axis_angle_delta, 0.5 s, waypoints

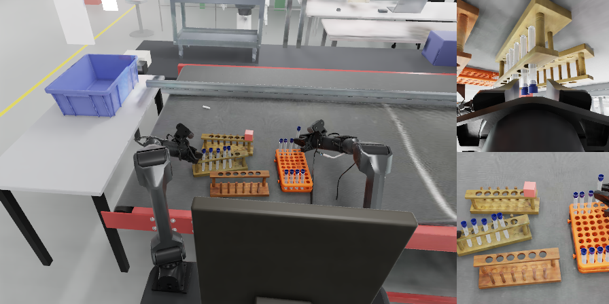R 545 -198 118, 66 67 -34, -72 70 -1, 11. L 446 241 126, 52 -63 -58, 78 63 1, 36. Camera -548 135 927, 78 -2 -63, -2 -100 0

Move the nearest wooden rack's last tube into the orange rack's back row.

right position: 0.3 0.0 0.4; rotation: 0.77 -0.01 -0.64 2.1; gripper: 0.4
left position: 0.0 0.0 0.0; rotation: -0.44 -0.01 -0.90 0.2; gripper: 3.6
